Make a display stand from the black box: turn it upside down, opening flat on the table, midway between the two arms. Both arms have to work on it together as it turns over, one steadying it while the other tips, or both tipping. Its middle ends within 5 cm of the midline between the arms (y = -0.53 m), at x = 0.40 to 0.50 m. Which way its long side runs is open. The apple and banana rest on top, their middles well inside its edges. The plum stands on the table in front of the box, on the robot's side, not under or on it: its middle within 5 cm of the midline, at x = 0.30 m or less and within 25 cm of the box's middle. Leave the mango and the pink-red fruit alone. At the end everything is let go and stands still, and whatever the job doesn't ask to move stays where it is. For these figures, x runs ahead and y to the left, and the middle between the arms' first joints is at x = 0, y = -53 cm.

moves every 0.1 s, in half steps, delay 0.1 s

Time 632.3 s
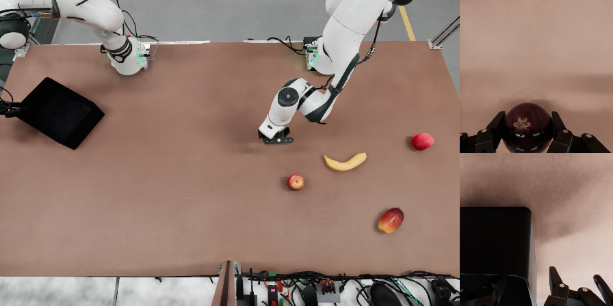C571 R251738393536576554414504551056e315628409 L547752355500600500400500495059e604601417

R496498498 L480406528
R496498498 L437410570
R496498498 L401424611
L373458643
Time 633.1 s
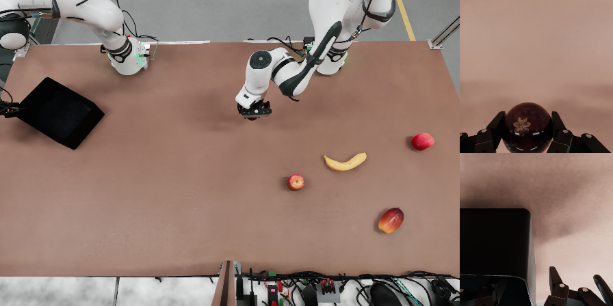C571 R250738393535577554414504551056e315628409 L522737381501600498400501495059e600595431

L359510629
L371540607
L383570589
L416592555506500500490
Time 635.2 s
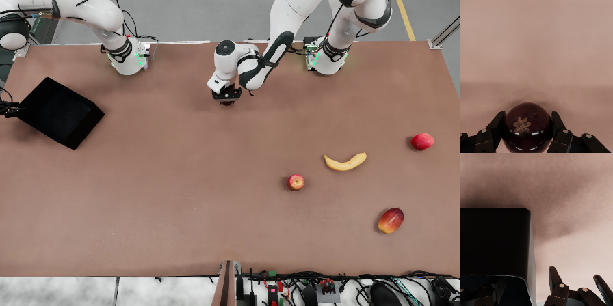C571 R250738393536576554414504551056e315628408 L495753407500600500400500495059e581607428

R500500502500500500460 L502496500500500500520
R500500502500500500460 L502490500500500500520
R500500502500500500462 L502484500500500500514
R500500502500500500477 L502464500
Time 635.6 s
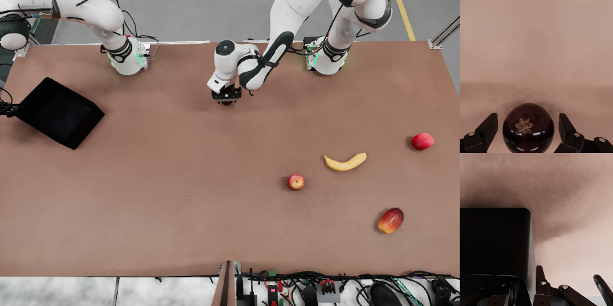C571 R250738393536576554414504551018e315628408 L495753407500600500400500495078e581607428

R500500500500500500488 L502444500
R510500498 L506420502
R520500494 L512402506
R548498488500498500500 L516392508
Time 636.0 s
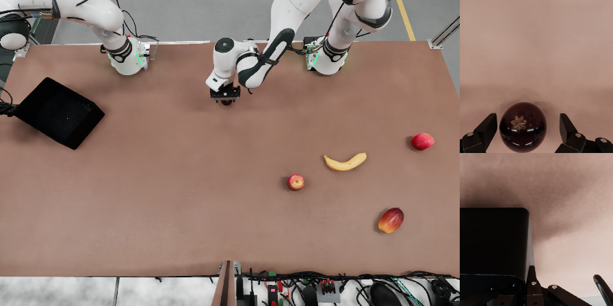C571 R250738393535576554414504551005e315628408 L493750406499600499400499495079e582606429

R574498479 L520390510
R616498469500496500496 L522394510506500496500
R648498463498496502496 L524400512506502496500
R674498455496496502496 L528404508510504498500
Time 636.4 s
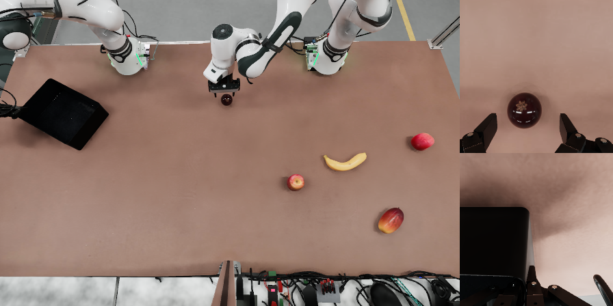C571 R257738390534575557412504548005e320626407 L492734405499600497400499493079e588600433

R690498455496496502496 L528406504512504498500
R698496453494496502495 L534408492516504500500
R698498455494496502495 L538412484518504500500
R694498457494498502495 L544422474520506500500
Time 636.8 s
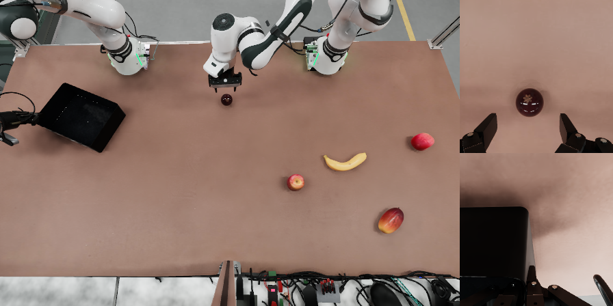C571 R281738381530574560409503541005e331617406 L494723404499600500400499493079e593595437

R692498459492498502495 L548432468522506500500
R688498457492498502495 L550446462524506500500
R688496457492498500495 L550458460526506502500
R688496457492496500495 L548468458528506504500
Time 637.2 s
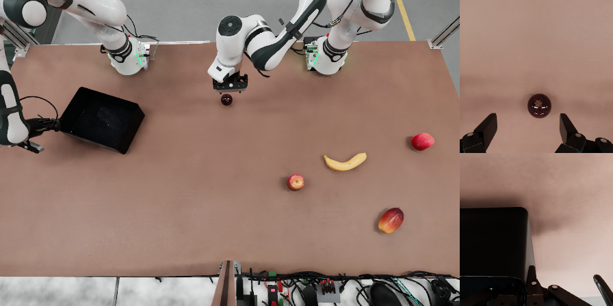C571 R303738375525574562406502535005e341611406 L499715396500600505400500494079e597593437

R688496457492496500495 L548476456530506504500
R688496459492496500495 L546482454530506504500
R686494459494498500495 L540486454532506506500
R688496461494498500495 L534490454534506506500
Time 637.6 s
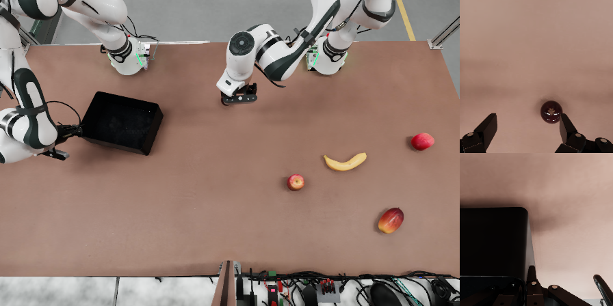C571 R332738366519575564403502526005e351608406 L508712385500599516400501494079e600594433

R686494463494498498495 L530494454536506508500
R684494465494496498495 L526496452536506508500
R686494463494496498495 L524494450536506510500
R686494461494498498495 L522492450536506510500
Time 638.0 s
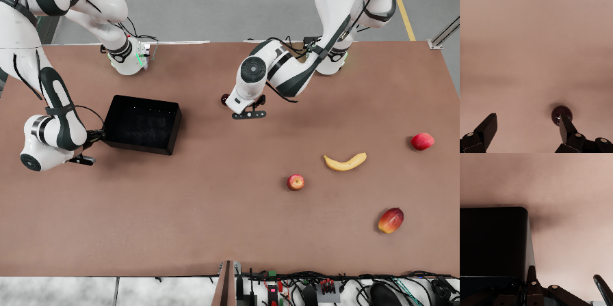C571 R357738361513575565402502518005e360608406 L516712375501596528400502495079e601597427

R686496457494498498495 L522490450538506512500
R686498457496498498495 L520488450536506512500
R686502457498498498495 L520488448536506514500
R686504459500498498495 L518488448534506514500
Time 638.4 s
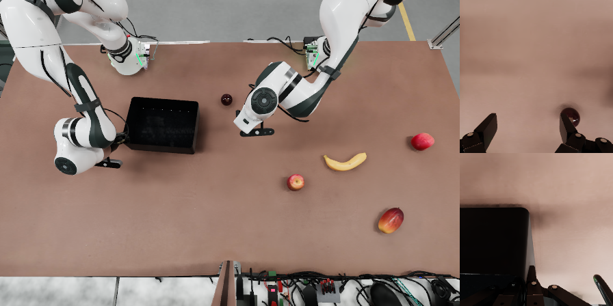C571 R379737357509576564401502511005e367608405 L522712367501592538400503495079e601602418

R688504461502498496495 L516486448534506514500
R688502465502498496495 L516486446532506514500
R690500469504500496495 L514488444532506516500
R690500471504500498495 L516492444530506516500
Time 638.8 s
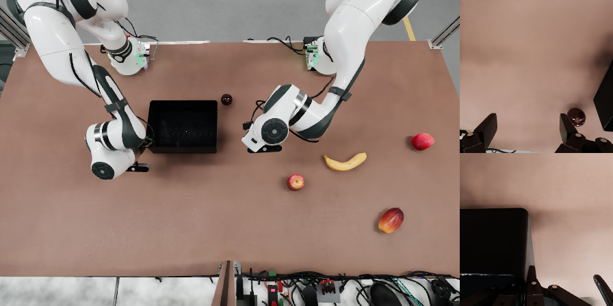C571 R408738351503578563400502502005e377615401 L530713356501587550400504496079e601611408

R692498473504502498495 L516494442528504516500
R688498475504502496495 L514506446526504516500
R684498479504504496495 L512516450524504516500
R660498481506506496495 L500536470518506516500
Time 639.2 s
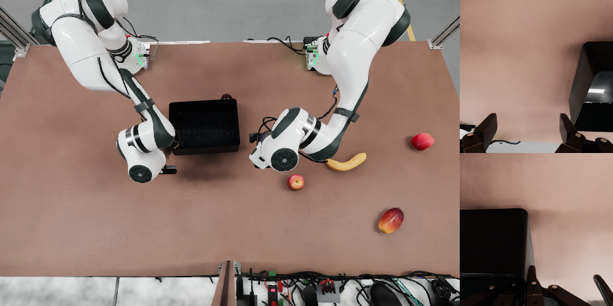C571 R433738349499578563400502496005e387624397 L535715346500581558400503496079e600622399

R640498483506508496495 L490550488514506516500
R608498485506510496495 L486556506512506514500
R584496487506510496495 L484554516508506514500
R560498490504512494495 L484548514506506514500
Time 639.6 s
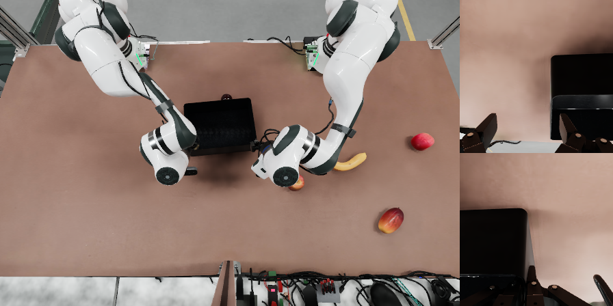C571 R450738347497578563400501493005e394633395 L537725344499578563400502496079e599632394

R544496494504512494496 L484544516504506512500
R536496496504512496496 L486540520504506512500
R534496498504512496496 L488540520502506512500
R534498498504512496496 L490536520502506510500
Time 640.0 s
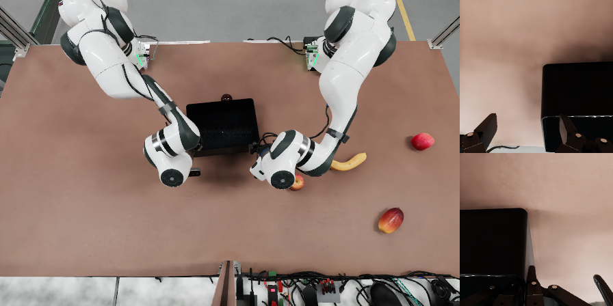C571 R452738347497577563400501493005e396637394 L536733345498577564400501496079e598635392

R534496498504514496496 L490542522502504510500
R534496498502512496496 L490542522502504510500
R534498498502512494496 L490540522502504508500
R534498498500510494495 L490540524502504508500
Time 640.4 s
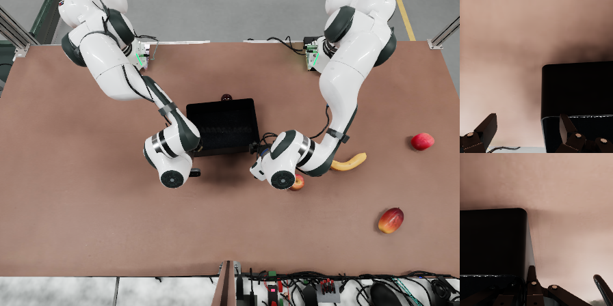C571 R452738346497577564400501494005e396638394 L536733344498577563400500497079e598635392

R534498498500510494495 L490540524504504508500
R534498498500510494495 L490540524504504508500
R534498498500510494495 L490540524504504508500
R534498498500510494495 L490540524504504508500
R534498498500510494495 L490540524504504508500
R534498498500510494495 L490540524504504508500
R534498498500510494495 L490540524504504508500
R534498498500510494495 L490540524504504508500
R534498498500510494495 L490540524504504508500
R534498498500510494495 L490540524504504508500
R500500500500500500495 L500500500500500500500
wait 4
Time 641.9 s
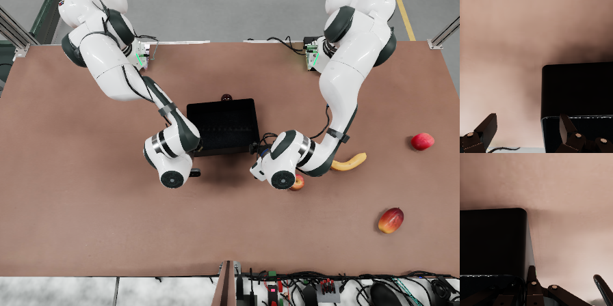C571 R452738347497576564400501494005e396638394 L536733344498578563400500497079e598635392

hold
L498500504
L498494504
L498488504
L492474514502496504500
L486462524504494506500
L476462544504492508500
R494500498 L464464562506488510500
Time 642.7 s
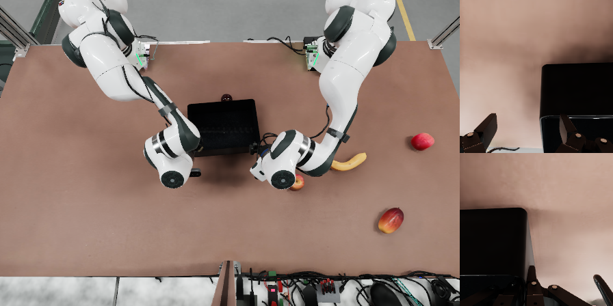C571 R453738347497576565400501495005e396638393 L536732344498578563400501496079e598634393

R494500498 L462482568506490512500
R494500498 L466500568506492510500
R494500498 L476516556506494510500
R494500500 L482524544506494510500
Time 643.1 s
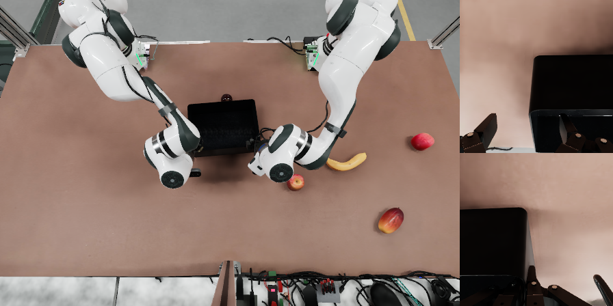C571 R453738347497576565400501495005e396638393 L532734350495578562400500493079e599630394

R494500500 L484516532506496510500
R494500500 L484506524506496510500
R496500500 L484492518506496510500
R496500500 L482486514504496510500
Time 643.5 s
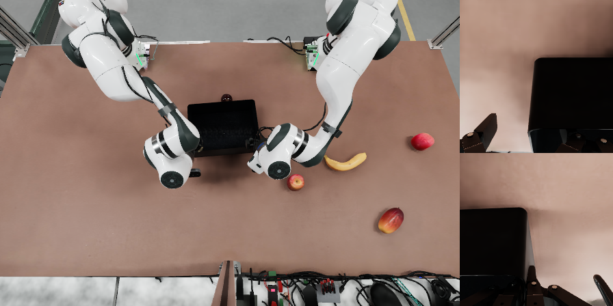C571 R453738346498576565400501495005e396638393 L532740353496578563400501492079e598630395

R496500500 L482484512504496510500
R496500500 L484482512506496510500
R496500500 L484482514506498510500
R496500500 L484482514506498510500
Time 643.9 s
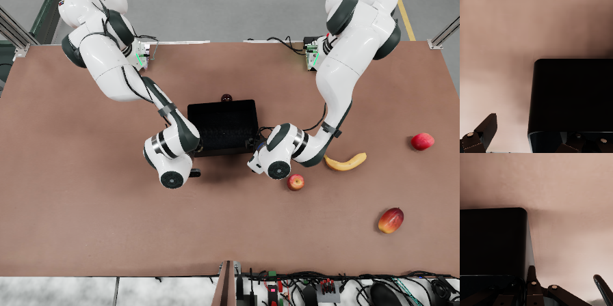C571 R453738346498576565400501495005e396638393 L532740353495578563400500491079e599630395

R496500500 L488484512504498510500
R496500500 L494486510504500508500
R496500500 L500488506502502506500
L502490504
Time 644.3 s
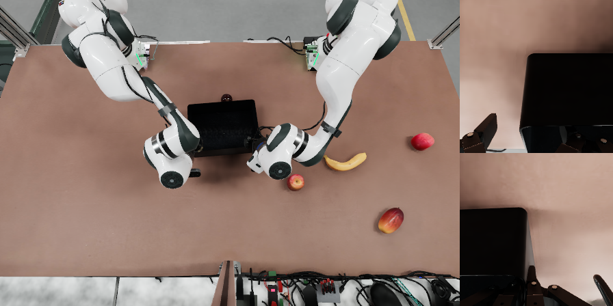C571 R453738346498576565400501495005e396638393 L530739354492576564401498490079e599629395

L502490504
L502494504
L500496502
hold
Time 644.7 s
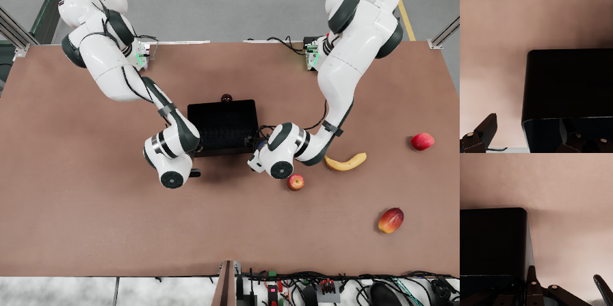C571 R453738346497576565400501495005e396638393 L530738354491576564401496491079e599628395

hold
hold
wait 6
L500504498500502500460
L500504496500504500460
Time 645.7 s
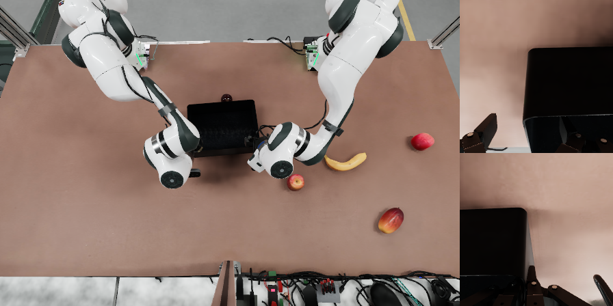C571 R452738346497576564400501495005e396638393 L530738355491576564401496491078e599628395

L500504496500504500460
L500504496500502498460
L500504496500502498460
L500504496500502498462
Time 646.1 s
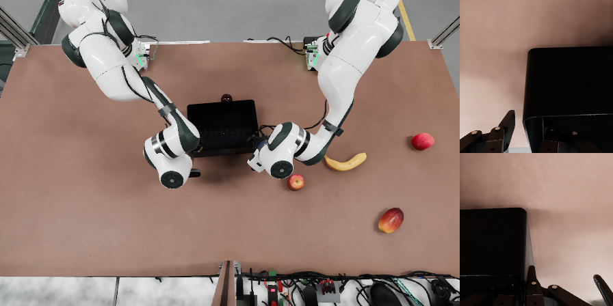C571 R452738346497576564400501495005e396638393 L530738355491576564400496491038e599628395

R500498502 L500504496500502498472
L500504496500502498487
R500492502498500500496 L500498496496502498495
R502488502494500500496 L500492496492502498495
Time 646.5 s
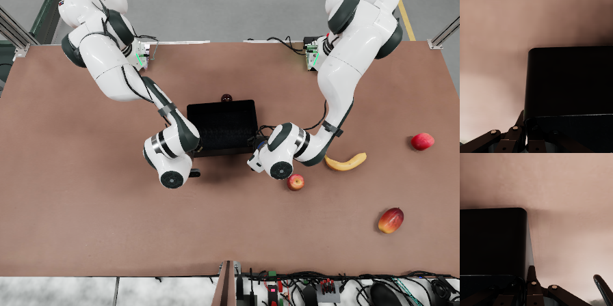C571 R452738346497576564400500494005e396638394 L530738355491576565400496492005e599629395

R504470502486500498496 L502474496484502498495
R506452502478500498496 L504458496476502496495
R508416504462500496496 L506422496458502494495
R512386508450500494496 L510390502444500494495
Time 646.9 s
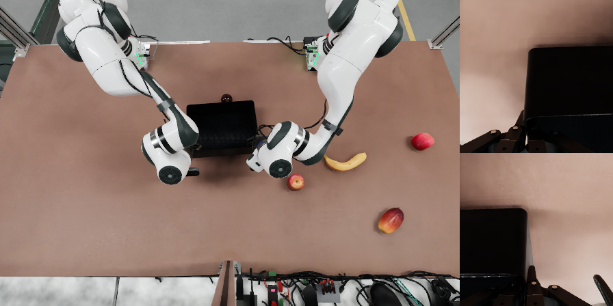C571 R451736345497581559400500494005e394631397 L529736353492579561400495493005e599626397

R514366516438500492496 L512368510430500493495
R518358526432500490496 L516356520424498493495
R520376534430502491496 L518372528420498493495
R524398536428504491496 L520394530420496495495
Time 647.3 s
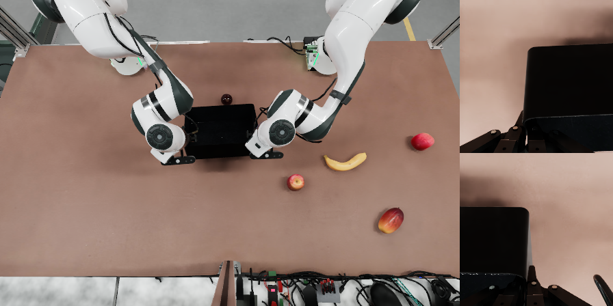C571 R450722342497594535400501491005e390610409 L529722349495592539400496496005e601609409

R524424532428506491496 L520422528420496495495
R526440528428506489496 L522438522420496497495
R526454524430506489496 L520452518422498499495
R526460520432506488496 L520460516426498501495
